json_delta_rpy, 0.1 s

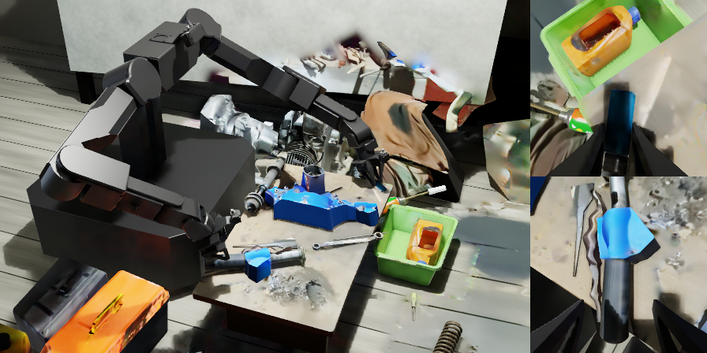R 324 -343 95, 37 40 -84, 47 -86 -20, 66. L 630 222 17, 47 -20 -86, -58 -81 -13, 25. Camera 879 -1521 1215, -29 77 -56, 94 35 0

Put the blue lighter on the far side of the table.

{"right": {"grip": 0.68}, "left": {"position": {"x": -0.1, "y": 0.2, "z": -1.3}, "rotation": {"roll": 0.0, "pitch": 0.3, "yaw": 0.0}, "grip": 0.50}}
